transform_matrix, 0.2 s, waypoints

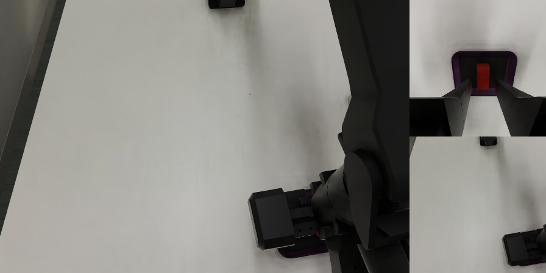R 414 90 46, 1 1 -100, 11 -99 -1, 33. Camera 479 -47 529, -36 -1 -93, 5 100 -3
matrix: 0.993 0.114 0.007 0.414 0.114 -0.993 0.006 0.090 0.008 -0.006 -1.000 0.046; gripper: 0.033

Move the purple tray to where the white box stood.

matrix: 0.993 0.113 -0.045 0.416 0.119 -0.980 0.162 0.064 -0.026 -0.166 -0.986 0.041
